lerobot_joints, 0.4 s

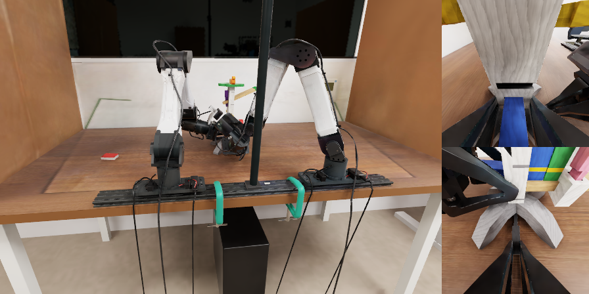R joints 60 114 42 21 45 43, 293 22 18, 83 3 -56, 3 -100 -2, 11. L joints -9 123 62 0 70 59, 371 32 67, 3 -96 -29, -100 -4 1, 44. Camera -597 174 378, 93 -11 -36, -12 -99 0
{"right_j1.pos": 60.4, "right_j2.pos": 114.2, "right_j3.pos": 41.9, "right_j4.pos": 20.8, "right_j5.pos": 45.1, "right_j6.pos": 42.5, "right_grip.pos": 11, "left_j1.pos": -9.1, "left_j2.pos": 122.8, "left_j3.pos": 61.8, "left_j4.pos": 0.4, "left_j5.pos": 69.9, "left_j6.pos": 58.9, "left_grip.pos": 44}

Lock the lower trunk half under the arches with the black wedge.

{"right_j1.pos": 58.9, "right_j2.pos": 115.0, "right_j3.pos": 43.2, "right_j4.pos": 21.3, "right_j5.pos": 44.3, "right_j6.pos": 40.6, "right_grip.pos": 7, "left_j1.pos": -9.1, "left_j2.pos": 122.8, "left_j3.pos": 61.8, "left_j4.pos": 0.4, "left_j5.pos": 69.9, "left_j6.pos": 58.9, "left_grip.pos": 32}
